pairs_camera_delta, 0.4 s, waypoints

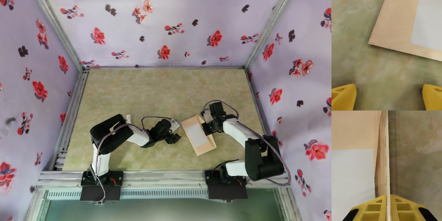R 229 98 1011, -14 21 97, 92 -33 20, 1. L 52 115 1035, 60 -8 79, 61 69 -39, 66. Camera 960, 0 -51 -86

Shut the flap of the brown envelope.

R: position x=-6 y=-11 z=-31 rotation rx=-1.4 ry=+2.5 rz=+3.6 grip=-1 | L: position x=-22 y=-15 z=-46 rotation rx=+8.0 ry=+5.8 rz=-8.3
